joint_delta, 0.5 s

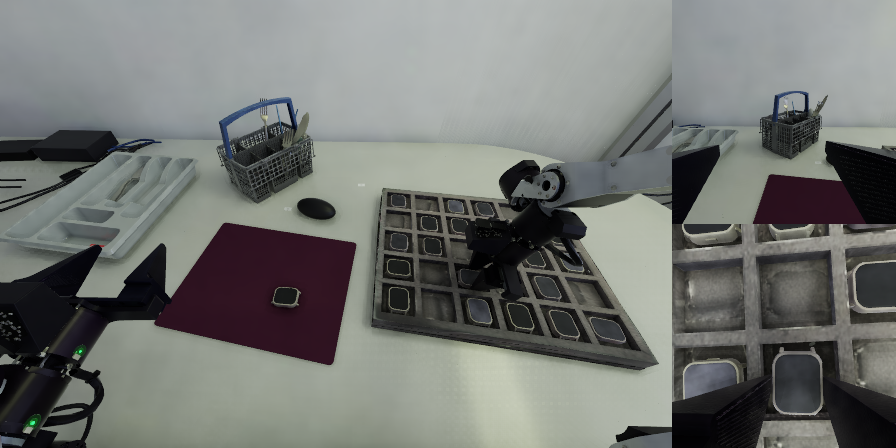R joints 0 102 57 -41 -12 -79, 307 -261 36, 4 20 -98, 98 -20 0, 39. L joints 3 0 0 -1 1 -1, 241 296 202, 100 1 -4, 1 -100 2, 88. Camera 32 8 481, 69 1 -73, 1 -100 -1

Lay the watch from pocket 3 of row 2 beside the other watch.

R502490523469500502490
